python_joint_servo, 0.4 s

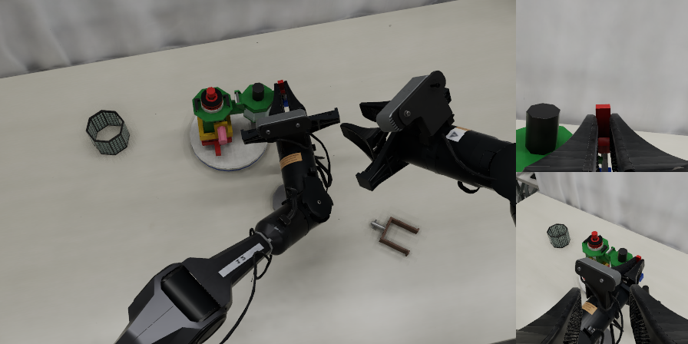R joints -2 72 -66 48 48 -59, 341 -169 345, 65 57 -50, 65 -76 0, 33. L joints -53 156 -124 -73 -59 48, 520 -103 153, 100 3 0, 3 -98 19, 9. Camera -6 9 986, 42 -5 -91, -13 -99 0
right.servo_j([-0.038, 1.254, -1.145, 0.836, 0.829, -1.028])
right.gripper.move(0.033)
left.servo_j([-0.930, 2.714, -2.161, -1.269, -1.035, 0.845])
left.gripper.move(0.009)

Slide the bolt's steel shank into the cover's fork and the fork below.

left.servo_j([-0.925, 2.691, -2.104, -1.256, -1.042, 0.950])
left.gripper.move(0.000)
